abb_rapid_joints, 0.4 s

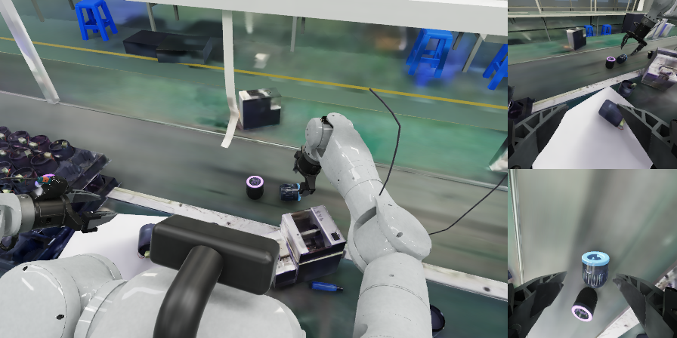R joints -16 -83 29 -43 160 -7 -77, 605 -10 87, 20 26 -95, -90 -34 -28, 78. L joints 139 -60 -166 -128 -29 46 -70, 257 403 206, 74 -33 -58, -39 -92 2, 79. Camera -87 -88 774, 70 22 -68, 31 -95 0
T_ROB_R: MoveAbsJ [-16.0,-82.6,28.7,-43.0,159.8,-6.5,-77.4], vmax, fine, tool0;
T_ROB_R: g_MoveTo 78.0;
T_ROB_L: MoveAbsJ [139.4,-60.2,-166.5,-128.3,-29.3,46.5,-69.9], vmax, fine, tool0;
T_ROB_L: g_MoveTo 78.7;

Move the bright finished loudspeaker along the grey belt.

T_ROB_R: MoveAbsJ [-16.8,-83.9,28.2,-39.1,159.6,-3.2,-75.3], vmax, fine, tool0;
T_ROB_R: g_MoveTo 78.6;
T_ROB_L: g_MoveTo 78.8;
